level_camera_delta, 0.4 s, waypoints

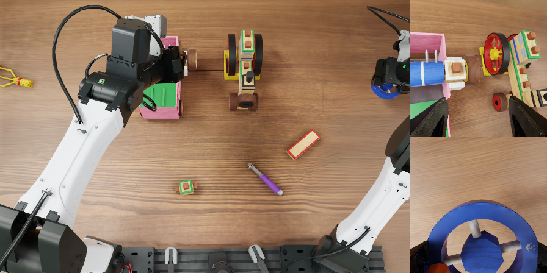R 481 832 427, -1 98 17, 98 4 -18, 77. L -74 657 401, 36 66 66, 92 -37 -14, 50. Camera 905, -1 95 32, 100 1 0

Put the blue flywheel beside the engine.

R464430505507502496459 L500497496500502500501
